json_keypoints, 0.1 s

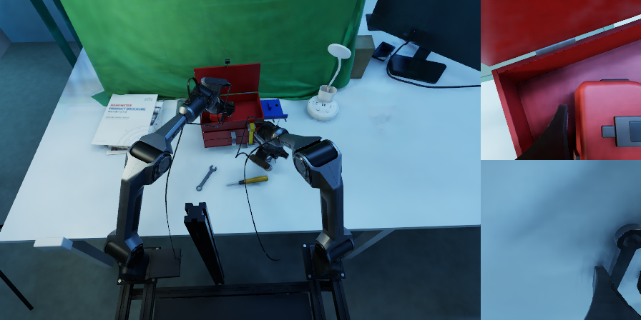R 404 -167 15, 28 -21 -94, 62 79 1, 28. L 519 42 147, 54 -13 -83, -23 -97 0, 76. Camera -199 -25 914, 54 -1 -84, -2 -100 0
{"right": {"points": [370.6, -141.9, 127.5, 388.9, -186.1, 14.9, 418.6, -148.2, 15.1]}, "left": {"points": [454.2, 58.1, 247.3, 507.7, -4.4, 147.5, 529.9, 89.3, 147.2]}}

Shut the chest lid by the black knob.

{"right": {"points": [368.7, -143.1, 123.0, 385.0, -187.5, 10.1, 415.0, -150.3, 10.0]}, "left": {"points": [454.6, 58.1, 242.1, 506.0, -3.8, 140.8, 528.4, 90.5, 140.9]}}
